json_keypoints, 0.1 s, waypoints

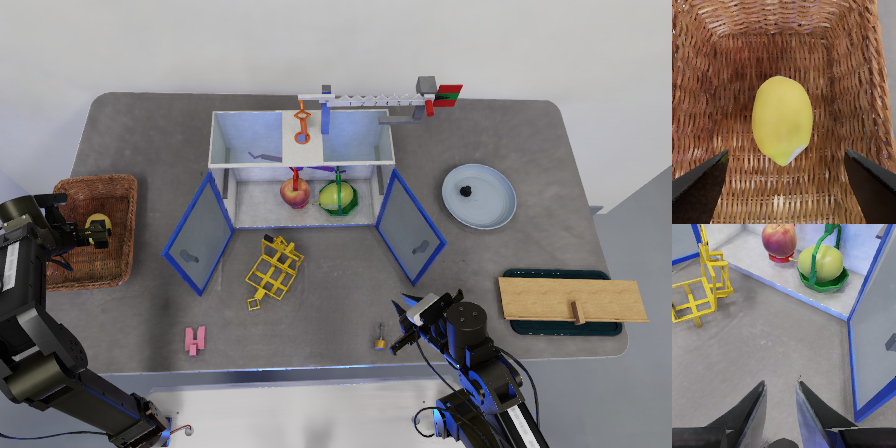R 215 -192 182, 67 46 -59, 57 -82 0, 19. L 404 487 102, 51 4 -86, 9 -100 1, 74. Camera 7 -18 1002, 42 -6 -91, -3 -100 5
{"right": {"points": [134.6, -247.6, 252.4, 203.7, -176.5, 182.1, 225.6, -208.3, 182.1]}, "left": {"points": [343.7, 482.4, 205.5, 408.5, 439.8, 102.5, 400.4, 533.6, 101.7]}}

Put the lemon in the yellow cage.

{"right": {"points": [133.7, -247.5, 252.1, 202.5, -176.2, 181.7, 224.4, -208.1, 181.5]}, "left": {"points": [354.6, 484.2, 187.5, 419.6, 441.6, 84.6, 411.6, 535.7, 83.9]}}
